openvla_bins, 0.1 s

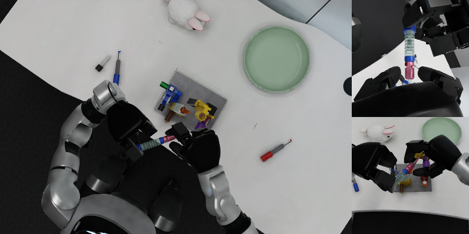R -9 49 1101, -68 -31 67, -23 -77 -59, 27, tips -10 56 134, -11 92 132, -47 33 64. L -89 76 1100, 33 61 72, 25 68 -69, 20, tips 4 67 124, 7 95 130, 44 39 55. Camera 1392, 0 -7 -100

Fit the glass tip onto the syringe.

128 128 128 128 128 128 90 128 128 128 128 128 128 128 128 128 128 128 128 128 128 128 0 128 128 128 128 128 128 128 128 128
